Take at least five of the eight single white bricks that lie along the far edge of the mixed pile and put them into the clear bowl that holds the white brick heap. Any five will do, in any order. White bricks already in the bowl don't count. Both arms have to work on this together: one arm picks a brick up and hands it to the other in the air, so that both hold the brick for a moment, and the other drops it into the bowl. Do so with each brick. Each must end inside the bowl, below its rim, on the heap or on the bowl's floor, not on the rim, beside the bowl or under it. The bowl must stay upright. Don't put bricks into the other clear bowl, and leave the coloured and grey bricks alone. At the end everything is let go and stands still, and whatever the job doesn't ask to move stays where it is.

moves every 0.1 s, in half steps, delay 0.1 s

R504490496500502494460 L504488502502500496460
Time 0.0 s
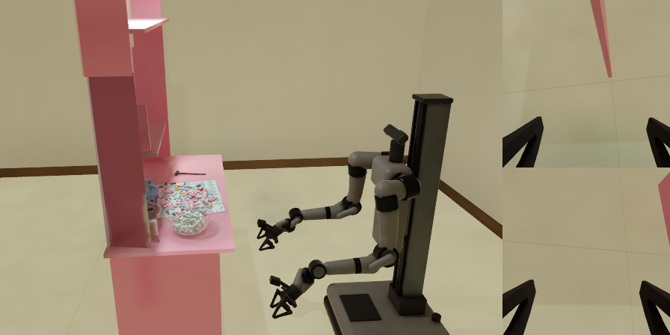C520 R510793764427568505489481598089e626738765 L521794627428567482495521598089e636738647

R512484497499502484460 L510480503503498492460
R513474491498504480460 L512470507503498490460
R509466489498504478465 L516470505505498486465
R511464489498504476481 L516466503505498486482
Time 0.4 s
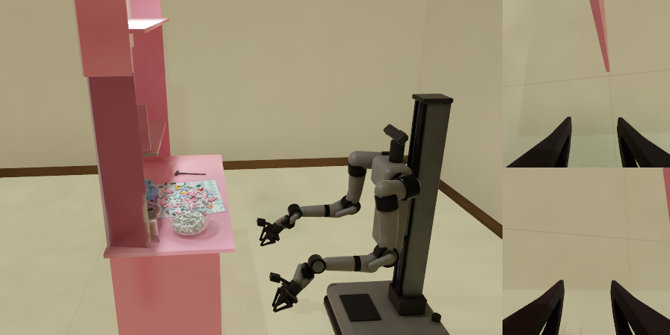C520 R513791764436576507489482598033e625737765 L523790629433572483495519598033e636738646

R511462485498504474494 L514462503505498486494
R513458483496506472500e457482479 L514458505505498484500
R512454479496506470500e452476476 L512452507505496484500e480492502
R512452479496506470500 L512448507505496484500e476490504
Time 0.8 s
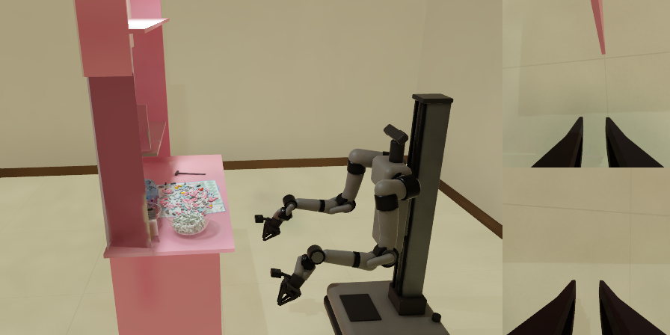C520 R517784762453588509489484598020e617733764 L528784630443581484495515599019e635737645

R511450485496506470500 L513450509507498484500
R517454481494506469500 L513446509507498484500
R511458483492500473500 L514444507507496484500
R512466495500502480500e469428508 L503462508505498492500
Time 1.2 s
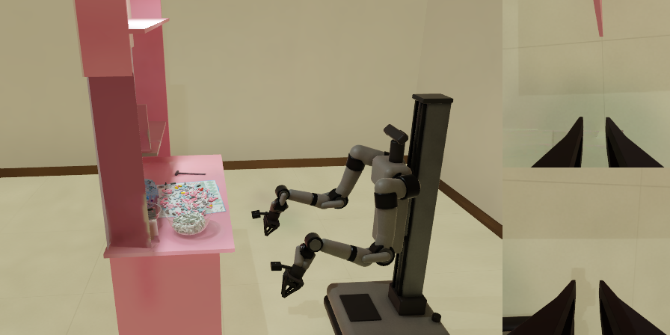C520 R520775756474596505489492599020e607724762 L533774631456589487493512599019e631734645

R509460509501500482500 L507458509505500492500
R511464493501504486500 L510470505502500494500
R511474493501504490500 L504480506
R507466488497502488500 L510470507503498492500
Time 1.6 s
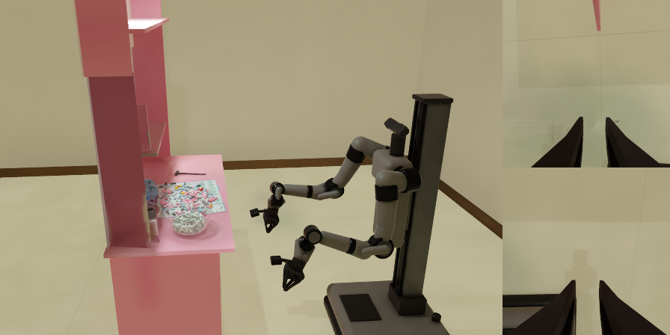C520 R521771758482598508490490599020e603713763 L533769632457590488493510599019e629727646

R515472487499504488500 L512476507503498492500
R515460489499502484500 L515462509503498490500
R511460481499502490500 L510468505502500494500
R513456487497502484500 L514458507503500492500
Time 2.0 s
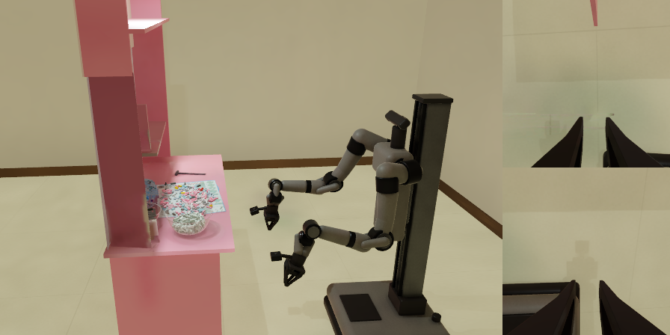C520 R524767757491599508491491599020e600703760 L535764633462592490493508599019e629719647

R511462485499502490500 L512470503500500494500
R517460485497502490500 L516458507500500494500
R509462483 L514472507
R517460485499500492500 L519464511502500496500
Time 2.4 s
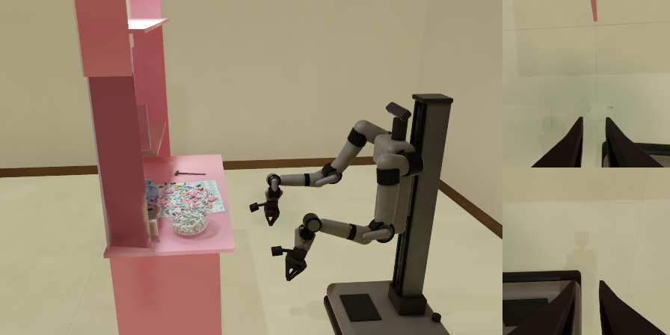C520 R525759755496600508492492599020e598691757 L537757634465593490492507599019e630709647

R517468487500502494500 L515474509
R519462485498500496500 L517460509
R513464483498502500500 L512468507
R515460485496500498500 L517460509
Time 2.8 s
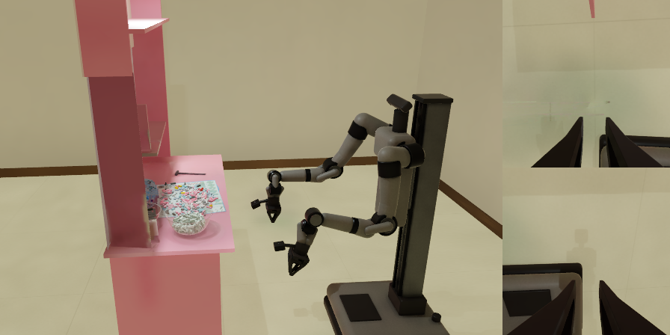C520 R527754754499600509492491599020e599685756 L540753635466594492492506600019e631703648

R519470485498502498500 L514470507
R517462485498500498500 L519458509
R517468485500500498500 L512468507
R515460485498500500500 L517458509
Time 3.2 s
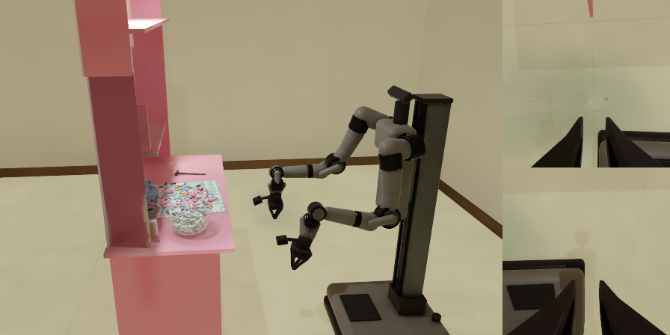C520 R530749752499600508492492599020e601679755 L542747637466594492492506600019e634695649

R517468485 L512468505
R519464485 L519460507
R521470488 L514470505
R517462485 L519460507
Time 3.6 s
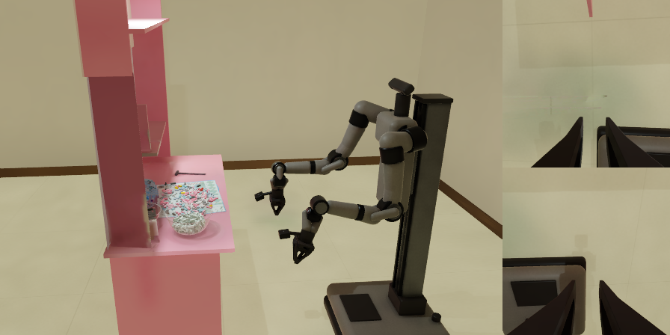C520 R532743750498600508492492599020e603673754 L544741638466594492492506600019e636688650

R519466489 L514468505
R517460485498498498500 L519458507
R519466487500500496500 L514468505
R519460485500496498500 L519458507498504498500
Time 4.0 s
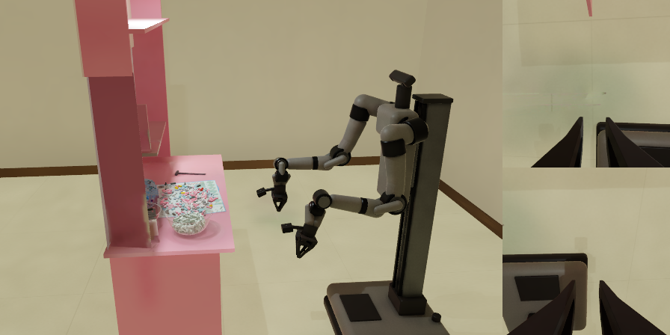C520 R535736748499600508492492599020e606667752 L547734639466594492492506600019e639680651

R517466485500498498500 L512468505
R519460485498490498500 L519458507498510498500
R519470493500494498500 L514470505498510500500
R521460490498488498500 L519460507500514500500
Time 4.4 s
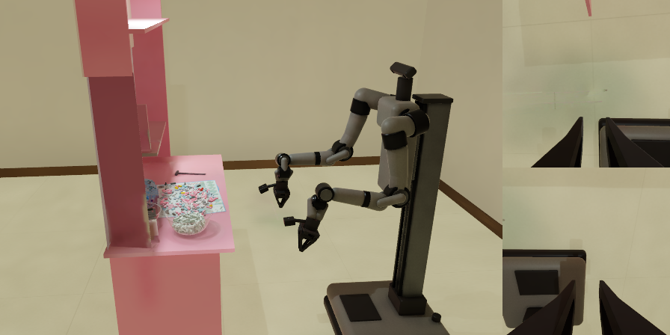C520 R536731746498600508488492599020e608661752 L549729640466594492496507600019e642674649

R521472494500492496500 L514472507500510500500
R523460494500486496500 L519460509500516498500
R525448490500480498500 L523448514500522498500
R529438486500474498500 L529436512500528498500
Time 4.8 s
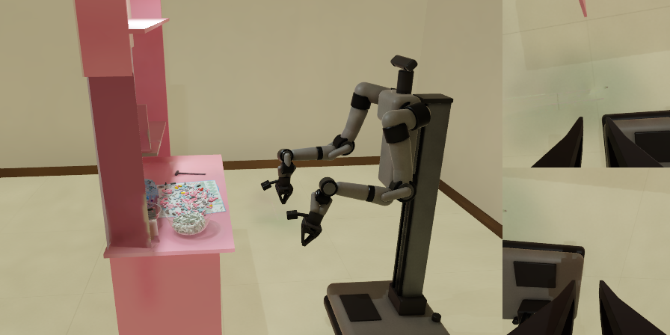C520 R539725743498600507478492597020e609654756 L552722641466594495505507600019e645665644

R527434494502474498500 L527434510500530500500
R526436496502470498500 L527436510500532500500
R523434494502468498500 L529438510498534498500
R517432493500468500500 L527440510498536498500
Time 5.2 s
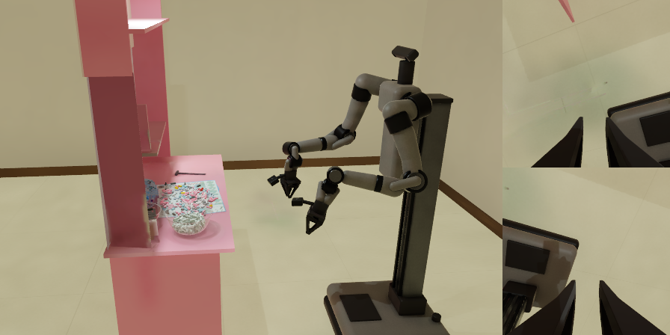C520 R546715739498600507458493591020e611644765 L557710644465594502526507596019e650652633

R516438499502468500500 L525446508498538500500
R518446503504466500500 L524448506498538500500
R516448501504464500500 L520446505498540500500e496414419
R512448497502464500500 L519448507498540500500e490406423
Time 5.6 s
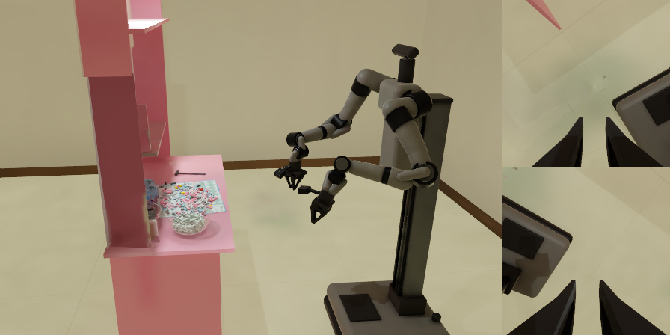C520 R551703736496600507434493575020e607631777 L563699647468594513552506585019e652638617

R508446499500464502500 L518448499496540500500
R502446498500464502500 L516452501498540500500
R502448502502464502500 L518456505500540500500
R498448500502464504500 L520458504498538498500
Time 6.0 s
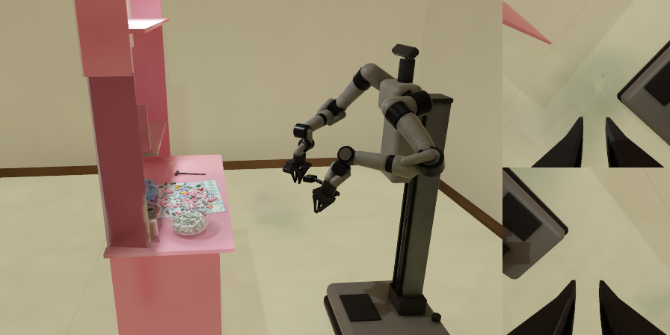C520 R554695734496600505418494557020e603617783 L565691649471594520571507570019e651623606

R500450496500464504500 L518458501498538498500e487398465
R500454498502466502500e486400505 L512458501498538500500e484398471
R498456498502466502500e490406501 L512460497496536500500
R492456499500468502500 L508464497498534500500
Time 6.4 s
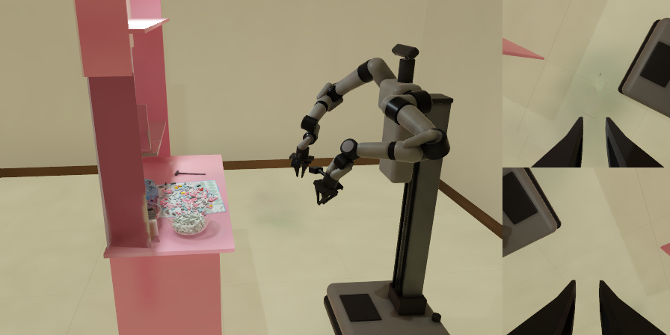C520 R557687732495600503405494530020e600598786 L568682650479594528589506546019e649605600

R485460507500470504500 L504468496498534500500
R492470503500470502500 L502478494498530500500
R496482502500472500500 L496484494498528502500e494460500
R496490502500474500500 L498492494498526502500e494470502
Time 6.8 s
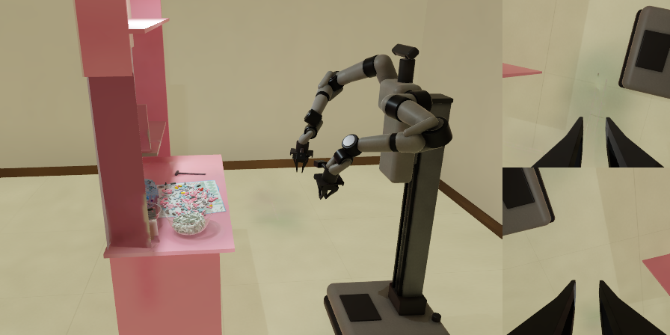C520 R556682732493600502401493512020e600587786 L570678652485593532596506527019e648597598

R494494504500476502500 L497496490498524500500
R496496504502480500500 L493494489498522502500
R496496504502482500500 L497496492498518502500
R494494504500490500500 L498498494498510500500
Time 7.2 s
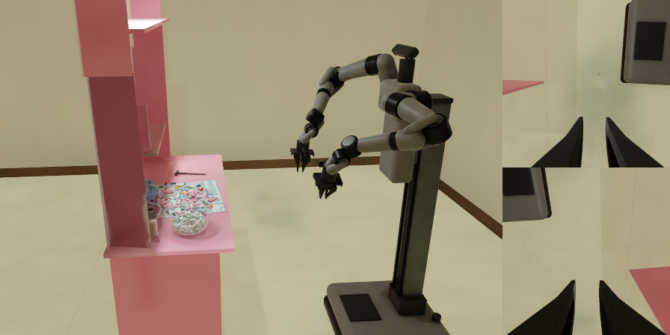C520 R556681732493600501400493495020e601582786 L570678651490593534599506510019e647594598

R496496502 L499500492
R498498506 L497498492
R498498504 L496498496
R498498504 L496498496
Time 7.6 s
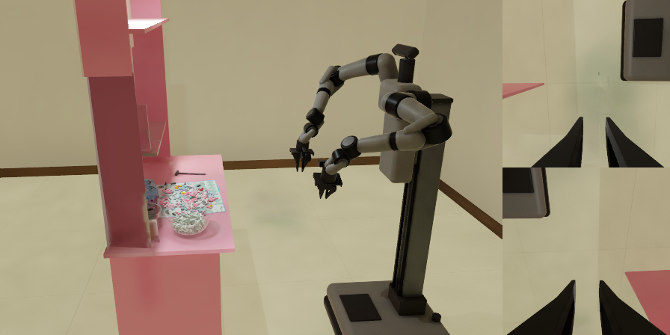C520 R556681732493600500401493492020e601581786 L570678651492594534600506508019e647594599

R498498504 L496498496e496488502
R498498504 L498496498e496488502
L496494500
L496496500
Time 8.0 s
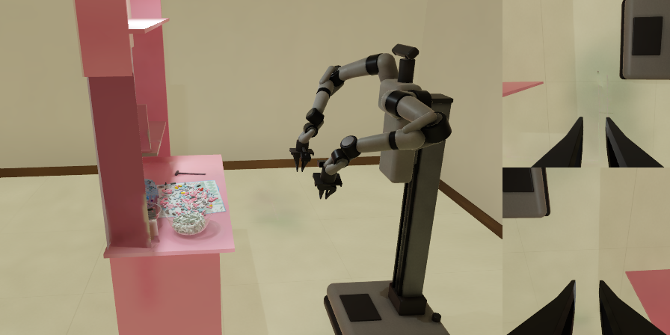C520 R556681732493600500401493492020e601581786 L569677650491594533599507508019e647593599

L508504503
L508504505
hold
hold
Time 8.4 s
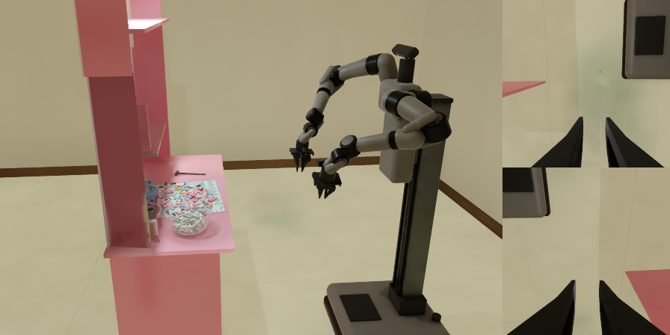C520 R555681732493600500401493492020e601581786 L569677650491594533599507508019e647593599

hold
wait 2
B505499501
B510498502
B515498502
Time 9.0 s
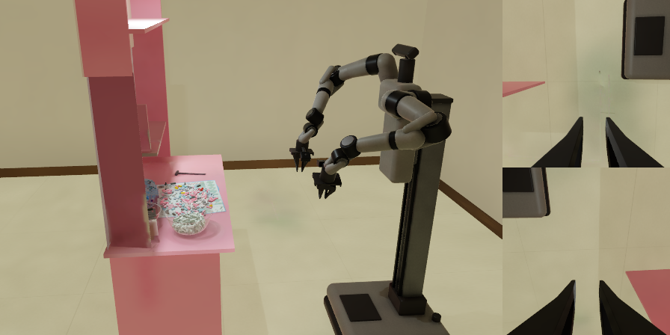C520 R555681732493600500401493493020e600581786 L569677650492594533600506508019e646593599

B518497502
B519496501
B519496501
B519496501
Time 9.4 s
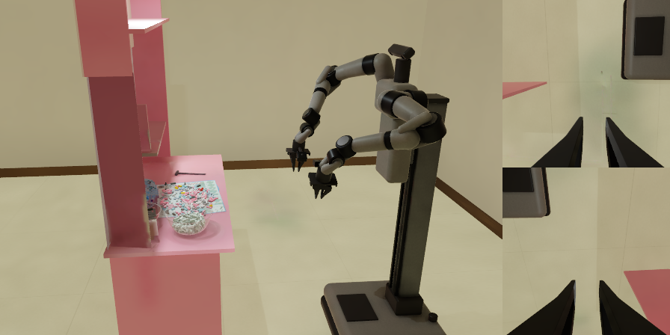C520 R551681732493600500401493493020e596581786 L565677650492594533600506508019e642593599

B519496501
B519496502
B519496502
B519496502
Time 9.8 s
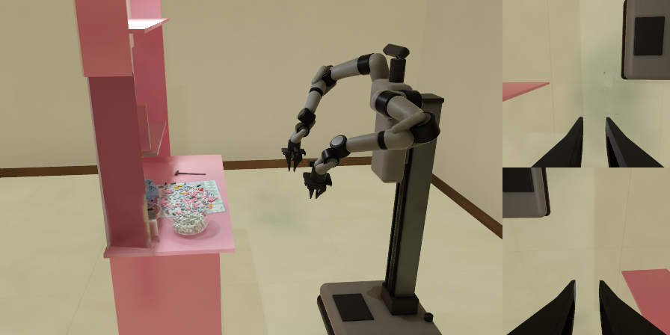C520 R546681733493600500401493492020e591581787 L560677651491594533599506508019e638593599

B519496502
B519496501
B519496501
B519496501
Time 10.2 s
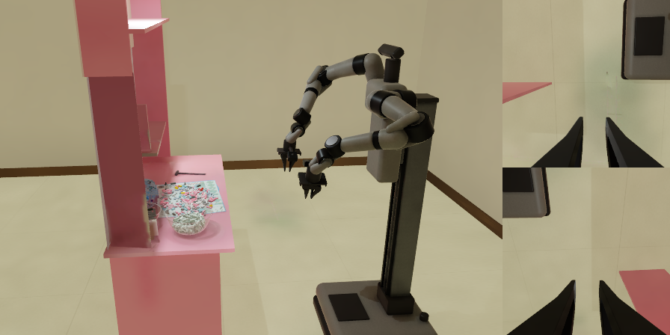C520 R540681733493600500401493492020e585581787 L554677651491594533599506508019e632593600

B519496502
B519496502
B519496502
B519496502
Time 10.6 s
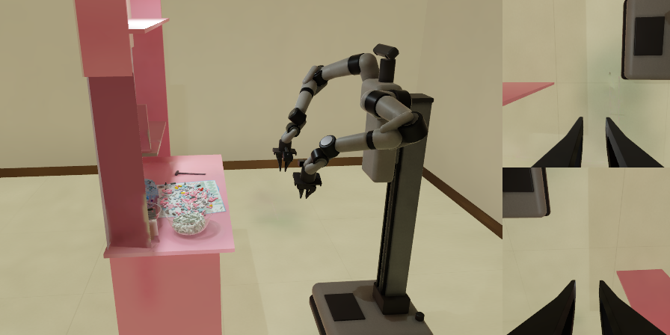C520 R536681733493600500401493492020e581581787 L550677651491594533599506509019e628593600

B519497501
B519497501
B519496502
B519496502
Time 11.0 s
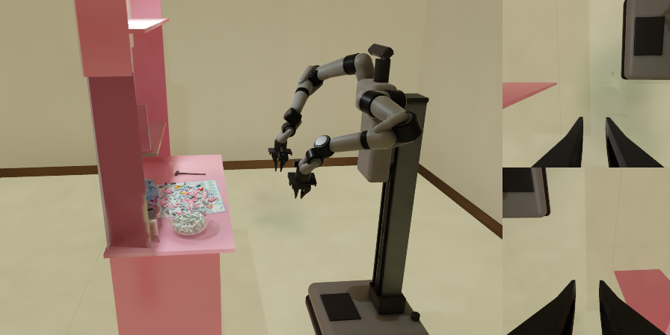C520 R531681733493600500401493491020e575581787 L545677651491594533599506509019e624593600

B519496502
B519496502
B519496501
B519496501
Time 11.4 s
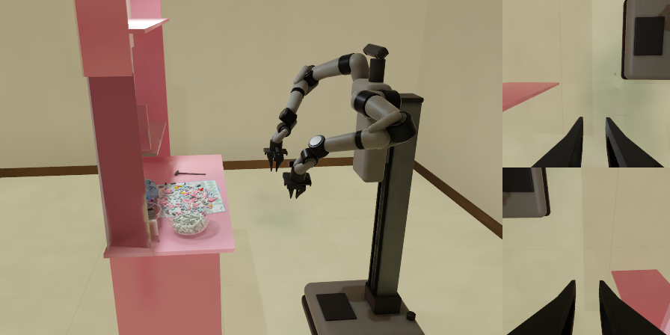C520 R525681733493600500401493491020e569581787 L540677651491594533599506509019e618593601

B519496502
B519496502
B519496502
B519496502
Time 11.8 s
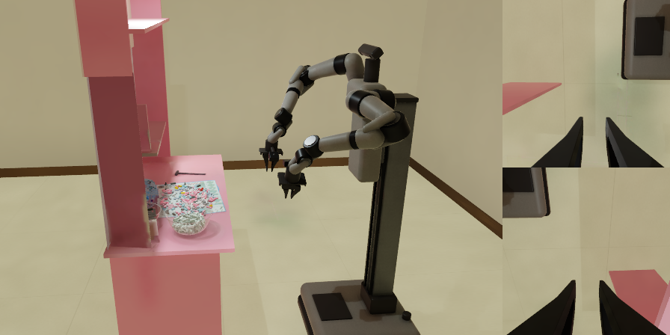C520 R520681733493600500401493491020e565581788 L536677651491594533599506510019e614593601

B519496501
B519496501
B519496502
B519496502
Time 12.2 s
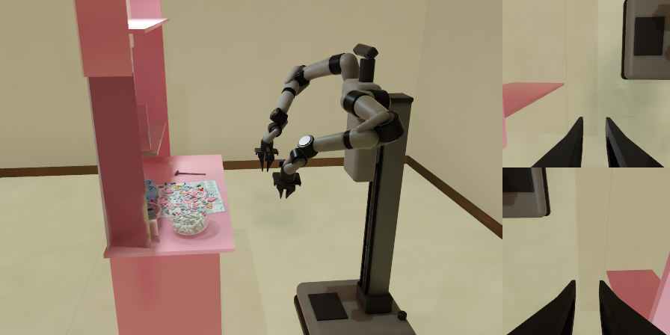C520 R515681733493600500401493490020e560581788 L531677651491594533599506510019e610593601

B519496502
B519496501
B519496501
B519496502
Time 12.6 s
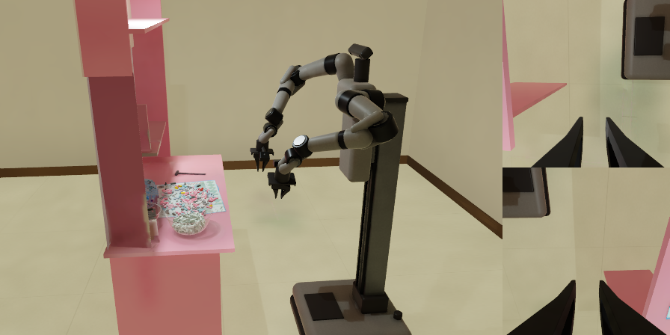C520 R510681733493600500401493490020e554581788 L526677651491594533599506510019e605593601

B519496502
B519496502
B519496501
B519496501
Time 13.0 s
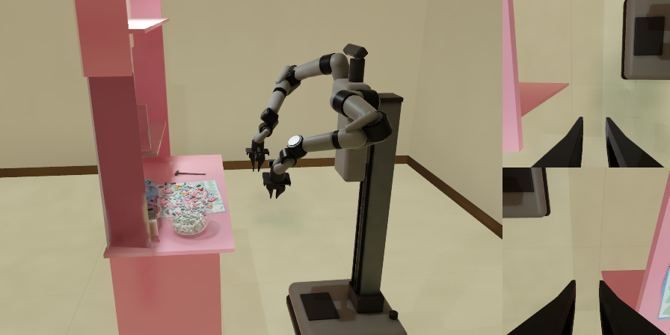C520 R505681733493600500401493490020e549581788 L521677651491594533599506510019e600593602

B519497502
B519497502
B519496502
B519496502
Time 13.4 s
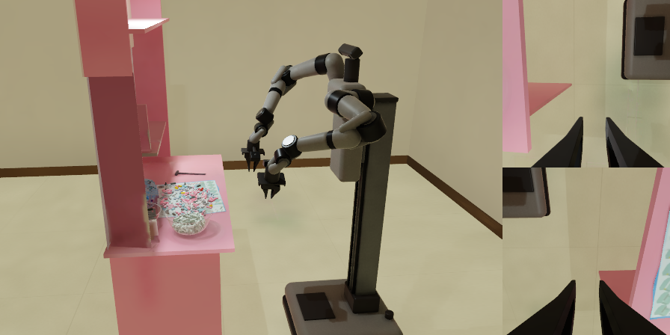C520 R499681732493600500401493489020e543581788 L516677651490594533599506511019e595593602

B519496502
B519496501
B519496501
B519496501
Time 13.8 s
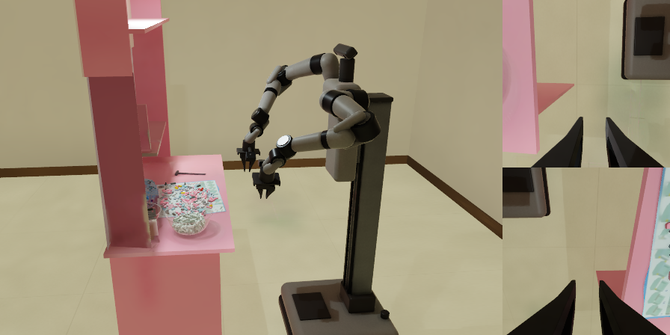C520 R494681733493600500401493489020e538581788 L511677651490594533599506511019e590593602

B519496502
B519496502
B519496502
B518496502
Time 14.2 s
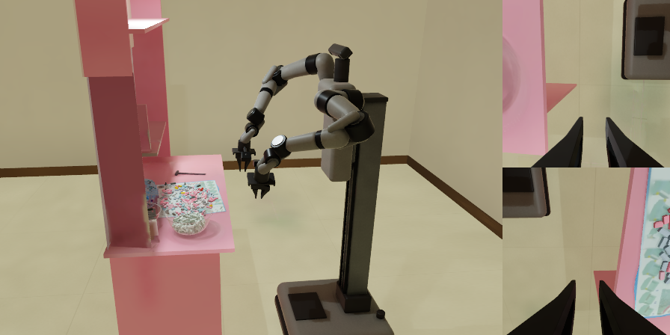C520 R490681732493600500401493489020e533581788 L507677651490594533599506511019e586593602

B518496501
B519496501
B519496502
B519496502
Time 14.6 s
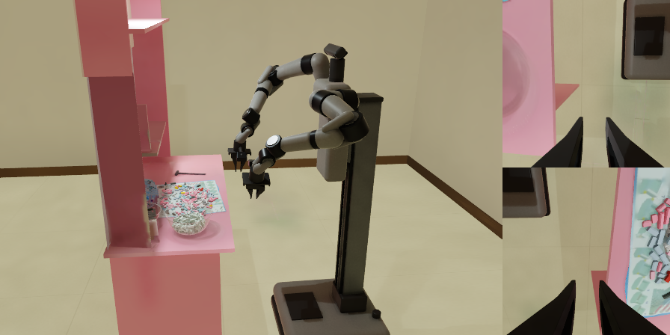C520 R484681732493600500401493488020e527581788 L501677651490594533599506512019e581593603

B519496502
B519496502
B519496501
B519496501
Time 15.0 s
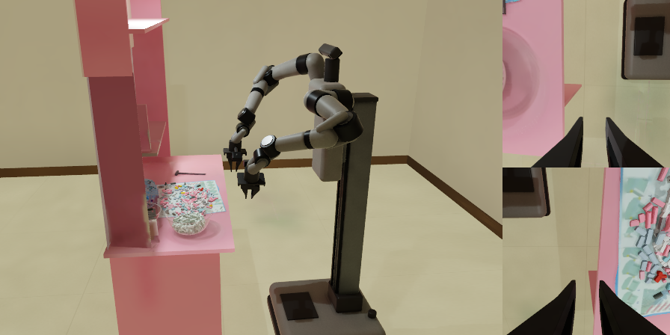C520 R480681732493600500401493488020e523581788 L497677651490594533599506512019e577593603

B519496502
B519496502
B519496502
B519496502
